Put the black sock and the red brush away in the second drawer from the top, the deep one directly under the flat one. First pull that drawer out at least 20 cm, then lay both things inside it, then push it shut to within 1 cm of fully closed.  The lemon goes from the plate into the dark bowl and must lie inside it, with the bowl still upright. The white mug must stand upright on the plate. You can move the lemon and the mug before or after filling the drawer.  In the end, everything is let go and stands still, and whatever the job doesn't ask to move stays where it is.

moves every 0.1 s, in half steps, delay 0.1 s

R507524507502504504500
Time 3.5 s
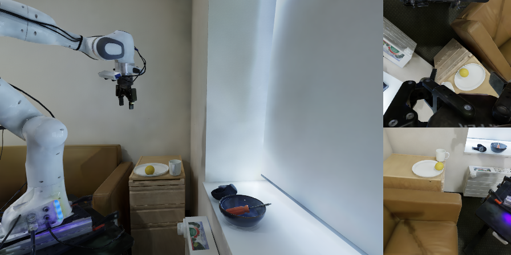C507 R418510491492598520425481564090e342454390

R515550516503510506500
R527592529507518513500
R536622540510524519500
R543650549512530523500
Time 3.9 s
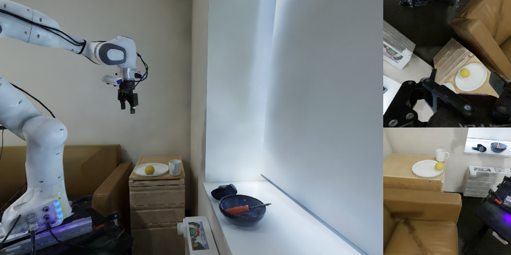C507 R420518493490597521428478566090e344453392

R549664551512534525500
R551670553512534525500
R553670556512534525500
R554670558512532525500
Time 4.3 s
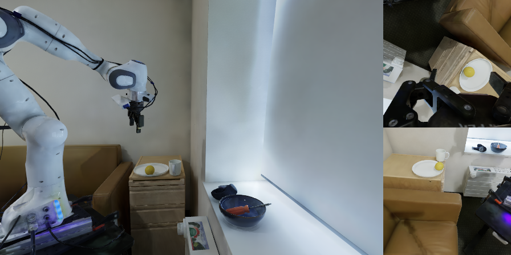C507 R426542500483594529443466575090e354448401

R556672560512530523500
R558674560510530523500
R560676558510530521500
R566676561508530521500
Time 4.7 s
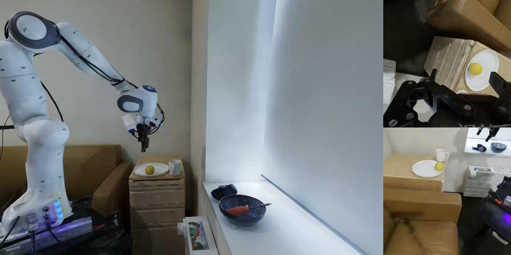C507 R432567508475589539462454580090e369446419

R572676564508528521500
R576680568508528519500
R575684572508528519500
R571686577510528519500
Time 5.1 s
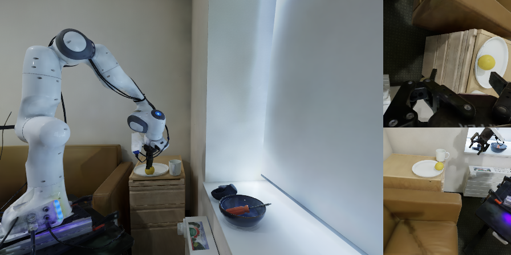C507 R438592515472583548483447583090e386452444

R562684585512528521500
R555680592516526520500
R553678596518524516500
R548674603524516502500
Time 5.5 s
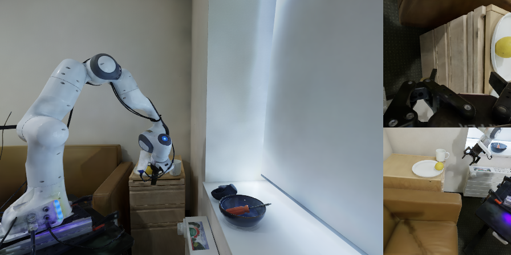C507 R444618524472579555501443582090e401469465

R543672609527510487500
R535668616530506477500
R530666618529504471500
R527650609525504470500
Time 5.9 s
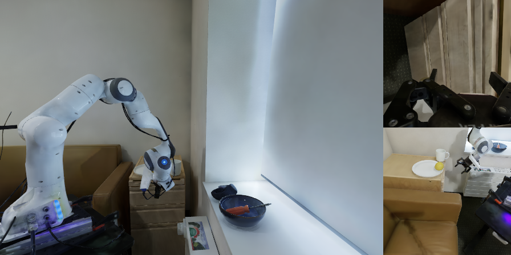C507 R447642539478572566503433574090e412491476

R526636601523504472500
R526604583517504476500
R525578567514504479500
R526546545508502485500
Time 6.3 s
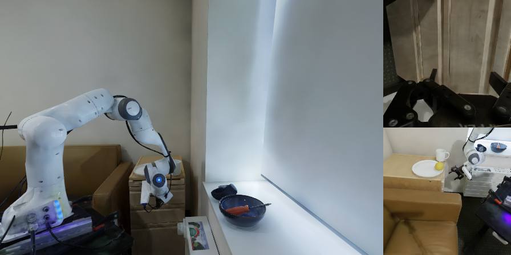C507 R447661551487566574496425566090e415510482

R523524530505502490500
R520510520503502492500
R517502516501502494500
R515500512501502494500
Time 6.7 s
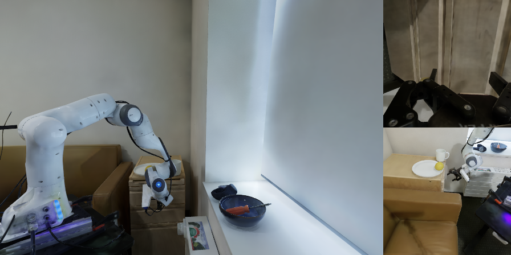C507 R448665555489564576494423564090e416516483

R511502509
R508504505
R504504502
R502504500
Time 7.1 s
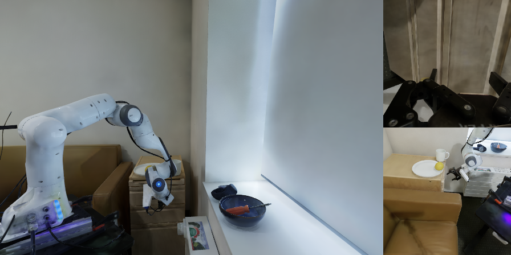C507 R450665556491564576493423564090e416517483

hold
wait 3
R499500506
R497500512
R496500516
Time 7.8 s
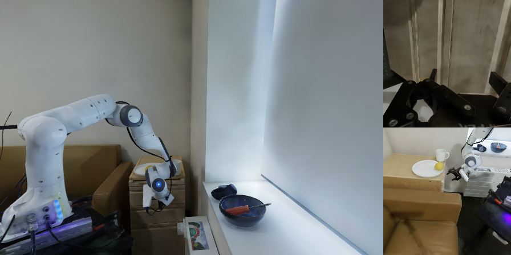C507 R450665556491564576493423564090e416517483

R496502518
R498504520
R498504520
R500504520
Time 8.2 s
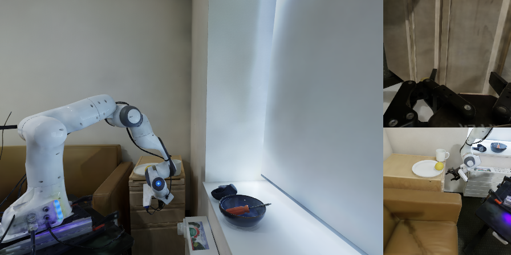C507 R449665559491564576491423564090e415518484

R500504518
R500504518
R500504518
R498504520
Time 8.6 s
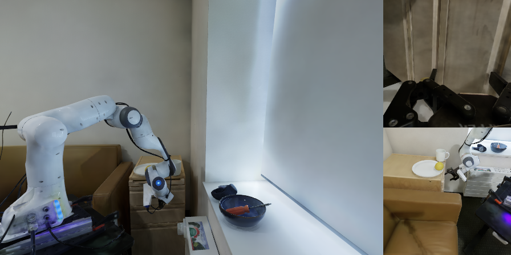C507 R449666561491565576490424564090e414519485

R498504524499504506500
R498508524501504506500
R498510524501502506500
R498514520501502506500
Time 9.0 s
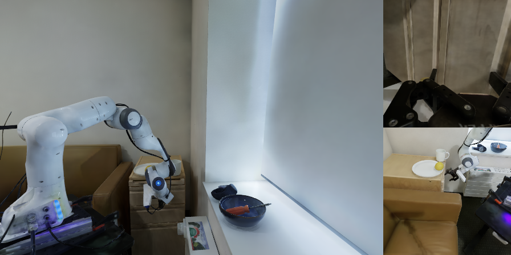C507 R449667562492565575490424564090e414520485

R498516520501502506500
R498516520501502506500
R500522520501502506500
R498528520501502506500
R500500500500500500500
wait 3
R500512498500500502500
R500522498502502504500
R501530488
R502536480501502506500
R503540466501502506500
R505544450
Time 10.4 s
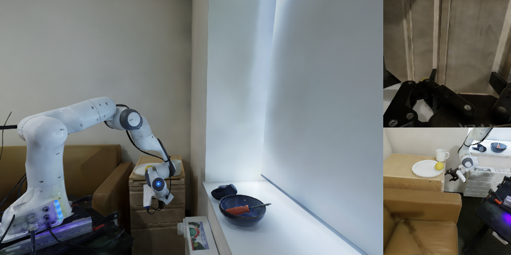C507 R449668562491564576491423564090e414521485

R509546433
R510546417
R513546389494502501500
R516546365492502501500
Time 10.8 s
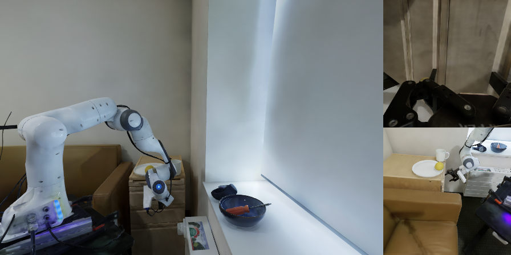C507 R449668561490561578492421561090e416522484

R518546341490502501500
R520544325488502501500
R521544315486502501500
R521544311486502501500
